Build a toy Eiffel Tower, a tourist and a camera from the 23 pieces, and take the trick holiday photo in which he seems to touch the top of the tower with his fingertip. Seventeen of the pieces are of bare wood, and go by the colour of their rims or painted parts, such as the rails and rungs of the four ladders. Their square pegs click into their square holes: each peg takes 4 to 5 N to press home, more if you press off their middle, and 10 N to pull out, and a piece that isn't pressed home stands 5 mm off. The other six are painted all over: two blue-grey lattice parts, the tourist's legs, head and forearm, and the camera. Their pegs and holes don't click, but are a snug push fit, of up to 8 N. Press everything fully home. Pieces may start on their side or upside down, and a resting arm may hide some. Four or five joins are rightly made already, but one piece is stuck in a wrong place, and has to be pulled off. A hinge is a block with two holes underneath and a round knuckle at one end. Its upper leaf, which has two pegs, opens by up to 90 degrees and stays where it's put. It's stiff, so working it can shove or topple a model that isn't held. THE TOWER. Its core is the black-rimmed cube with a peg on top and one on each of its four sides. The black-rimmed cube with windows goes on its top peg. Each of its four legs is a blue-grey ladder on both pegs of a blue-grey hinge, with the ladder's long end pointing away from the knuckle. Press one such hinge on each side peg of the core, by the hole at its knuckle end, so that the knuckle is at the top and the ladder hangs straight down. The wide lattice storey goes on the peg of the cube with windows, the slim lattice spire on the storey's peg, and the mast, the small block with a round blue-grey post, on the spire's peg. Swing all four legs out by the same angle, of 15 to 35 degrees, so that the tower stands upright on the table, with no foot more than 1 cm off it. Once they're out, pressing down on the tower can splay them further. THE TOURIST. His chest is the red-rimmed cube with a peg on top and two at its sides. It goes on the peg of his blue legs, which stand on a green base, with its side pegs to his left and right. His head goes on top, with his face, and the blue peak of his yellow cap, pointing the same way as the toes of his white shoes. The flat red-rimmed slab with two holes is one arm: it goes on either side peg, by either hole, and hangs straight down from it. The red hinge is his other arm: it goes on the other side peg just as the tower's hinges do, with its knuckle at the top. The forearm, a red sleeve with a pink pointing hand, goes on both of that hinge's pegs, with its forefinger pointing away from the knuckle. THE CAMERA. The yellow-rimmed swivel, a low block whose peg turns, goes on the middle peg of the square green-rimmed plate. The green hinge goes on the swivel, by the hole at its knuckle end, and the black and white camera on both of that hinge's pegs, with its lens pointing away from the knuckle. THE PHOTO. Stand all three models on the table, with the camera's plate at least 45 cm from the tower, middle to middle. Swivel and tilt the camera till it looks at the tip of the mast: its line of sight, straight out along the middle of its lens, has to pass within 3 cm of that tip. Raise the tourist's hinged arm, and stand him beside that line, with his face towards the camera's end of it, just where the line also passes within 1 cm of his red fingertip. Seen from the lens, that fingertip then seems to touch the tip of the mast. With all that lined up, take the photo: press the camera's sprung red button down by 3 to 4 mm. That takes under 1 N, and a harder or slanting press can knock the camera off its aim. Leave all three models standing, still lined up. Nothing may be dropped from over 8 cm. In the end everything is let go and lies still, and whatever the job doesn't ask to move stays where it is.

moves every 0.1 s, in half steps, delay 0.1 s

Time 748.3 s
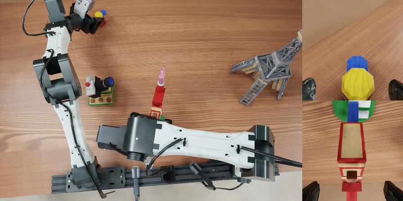C572 R501676289513587548402502522068 L441706409555549567576503435068

L511522505494498499500
L511524505494498499500
L511522505494498499500
L511522505494498499500
L511522505494498499500
L511522505494498499500
L511522505494498499500
L508520504
L505514504
